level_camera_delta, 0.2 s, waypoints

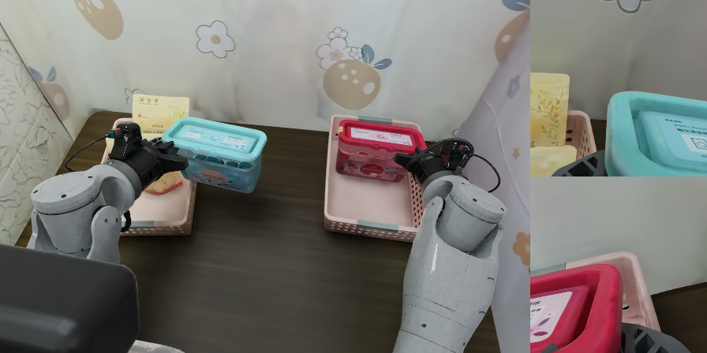R 325 606 466, 10 43 90, 94 26 -23, 3. L -184 513 430, 30 41 86, 95 -17 -25, 2. Camera 703, -1 83 56, 100 2 0

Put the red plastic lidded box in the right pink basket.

R499507500499500500497 L500500500500500500498
